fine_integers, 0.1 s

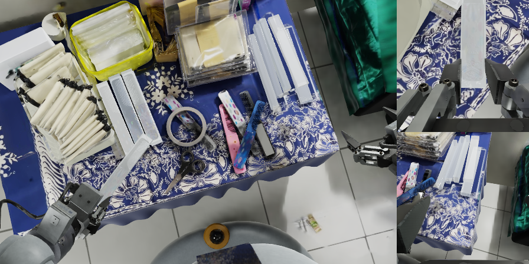R 290 -333 190, 76 23 -61, 27 -96 -2, 98. L 280 222 63, 37 -39 -84, -74 -67 -2, 27. Camera 157 37 1153, 19 -5 -98, -24 -97 0
28959,-33294,18976,-26754,-3508,-13130,9840,28013,22193,6339,25836,-11609,7639,2698

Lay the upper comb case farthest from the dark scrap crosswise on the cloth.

28959,-33294,18976,-26754,-3508,-13130,9840,27120,24916,6223,24554,-13605,7219,0
